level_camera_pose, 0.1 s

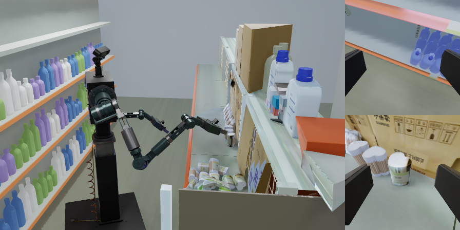R 295 762 1820, 79 44 43, 46 3 -89, 65. L -59 1094 2619, 71 67 23, 30 1 -95, 80. Base. Head -31 36. Camera 885, 0 34 94, 100 0 0
R574690705579544543546503411065 L485774905571567523530501405080 B500500500 E500500

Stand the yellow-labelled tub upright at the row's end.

R566690695577554536538507408068 L485774905571566523530501405080
